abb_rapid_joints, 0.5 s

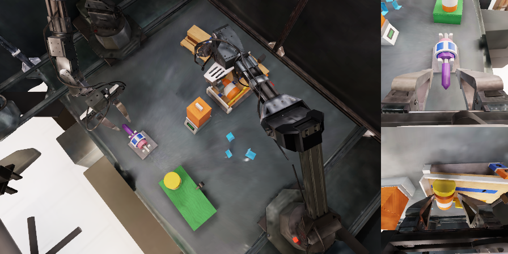R joints -17 47 -39 -5 97 -15, 158 0 66, 0 -30 -95, 100 -3 1, 58. L joints -51 4 45 82 40 -122, -201 133 83, 6 -77 -63, -100 -6 -1, 36. Camera -187 -190 793, 19 22 -96, 74 -67 -1
T_ROB_R: MoveAbsJ [-16.6,47.3,-39.0,-4.7,97.3,-14.7], vmax, fine, tool0;
T_ROB_R: g_MoveTo 58.5;
T_ROB_L: MoveAbsJ [-51.1,4.2,44.9,81.8,39.9,-121.7], vmax, fine, tool0;
T_ROB_L: g_MoveTo 35.8;

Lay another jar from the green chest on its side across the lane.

T_ROB_R: MoveAbsJ [-16.6,47.1,-38.5,-4.6,96.9,-14.7], vmax, fine, tool0;
T_ROB_R: g_MoveTo 59.7;
T_ROB_L: g_MoveTo 36.0;
